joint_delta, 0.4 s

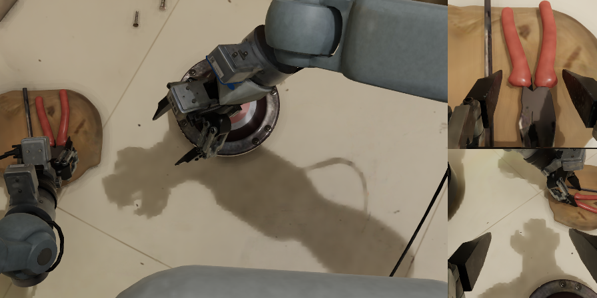R joints 12 67 -80 86 41 -5 -45, 324 126 262, -35 60 -72, 87 50 0, 78. L joints 32 -32 76 -88 -87 -33 -38, 361 360 44, 70 11 -71, 15 -99 -1, 58. Camera 100 28 1198, 22 1 -97, 6 -100 0

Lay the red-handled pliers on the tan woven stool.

R500500500500500500500501 L498621477314563535426501
